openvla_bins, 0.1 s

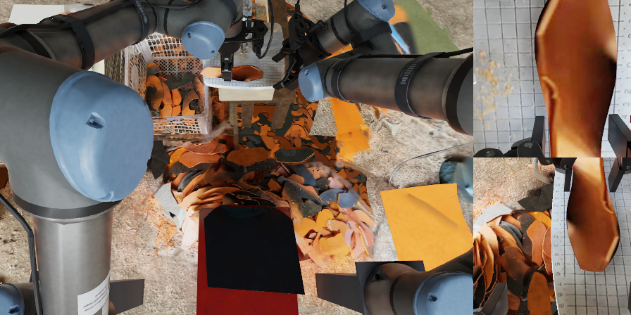R 106 -235 845, -62 27 74, 1 -94 35, 88. L -26 -257 886, -1 35 94, -3 94 -35, 48. Camera 758, 1 -35 -94

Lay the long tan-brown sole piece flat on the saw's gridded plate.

123 128 130 128 127 127 255 128 128 128 128 128 128 185
